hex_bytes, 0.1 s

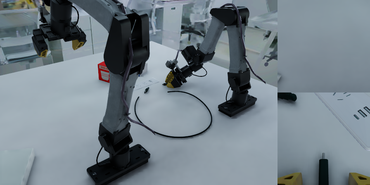R 156 576 1148, -82 58 -6, -8 -1 100, 39. L -254 263 762, -28 88 40, 79 -2 61, 94. Camera 589, 0 48 88, 100 0 0

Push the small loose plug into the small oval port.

800800800800800800A19800800800800800800000
